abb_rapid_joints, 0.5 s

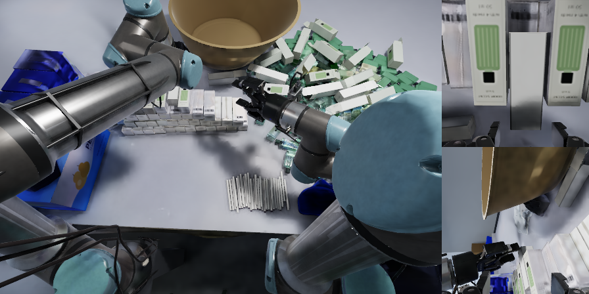R joints 79 -75 142 -218 -32 -115, 498 -30 237, 61 74 -26, -17 -20 -96, 68. L joints 66 -74 101 -131 -84 -24, 639 195 172, 26 1 -96, -3 100 0, 59. Camera 76 1 750, 42 3 -91, 3 -100 -2
T_ROB_R: MoveAbsJ [79.1,-74.7,141.9,-218.0,-32.1,-115.3], vmax, fine, tool0;
T_ROB_R: g_MoveTo 67.7;
T_ROB_L: MoveAbsJ [66.2,-73.9,100.8,-130.5,-83.8,-24.5], vmax, fine, tool0;
T_ROB_L: g_MoveTo 59.1;

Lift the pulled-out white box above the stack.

T_ROB_R: MoveAbsJ [80.5,-74.1,140.8,-217.6,-32.2,-115.2], vmax, fine, tool0;
T_ROB_R: g_MoveTo 68.4;
T_ROB_L: MoveAbsJ [66.4,-71.7,102.8,-134.6,-83.7,-24.5], vmax, fine, tool0;
T_ROB_L: g_MoveTo 55.4;
